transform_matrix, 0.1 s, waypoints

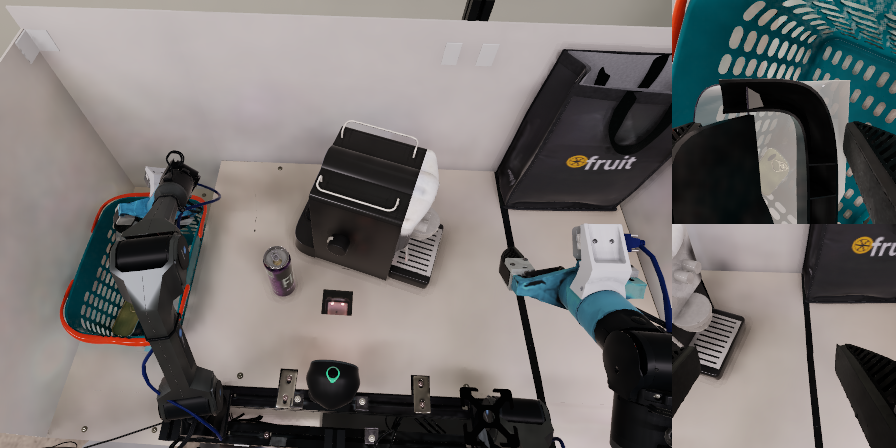R 206 -291 493, 79 -3 -62, 1 -100 5, 93. L 384 500 203, -3 59 -81, 36 -75 -55, 92. Camera -93 28 1072, 51 2 -86, 5 -100 1
right matrix: 0.618 0.009 0.786 0.206 0.047 -0.999 -0.025 -0.291 0.785 0.053 -0.618 0.493; gripper: 0.093
left matrix: 0.931 0.365 -0.026 0.384 0.310 -0.749 0.586 0.500 0.195 -0.553 -0.810 0.203; gripper: 0.092

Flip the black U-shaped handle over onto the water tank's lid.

right matrix: 0.618 0.009 0.786 0.206 0.048 -0.999 -0.026 -0.291 0.785 0.054 -0.617 0.493
left matrix: 0.930 0.367 -0.016 0.384 0.306 -0.749 0.587 0.506 0.204 -0.551 -0.809 0.199
